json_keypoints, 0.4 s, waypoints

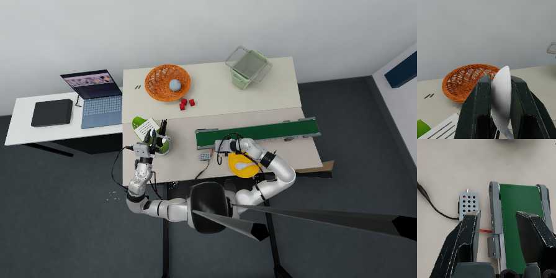R 261 -55 179, 21 70 -68, 97 -8 22, 29. L 318 211 329, 97 -23 5, -23 -97 -4, 12. Camera 53 -4 987, 30 -2 -95, -12 -99 -1
{"right": {"points": [236.3, -139.4, 260.7, 237.3, -53.0, 173.8, 285.5, -56.9, 184.6]}, "left": {"points": [201.0, 238.3, 323.0, 314.0, 195.0, 328.1, 321.4, 226.6, 329.3]}}

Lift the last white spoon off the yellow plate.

{"right": {"points": [221.6, -183.2, 241.3, 212.9, -118.9, 137.4, 262.2, -120.1, 144.4]}, "left": {"points": [192.7, 251.0, 329.9, 308.2, 217.0, 332.4, 312.2, 236.6, 333.9]}}
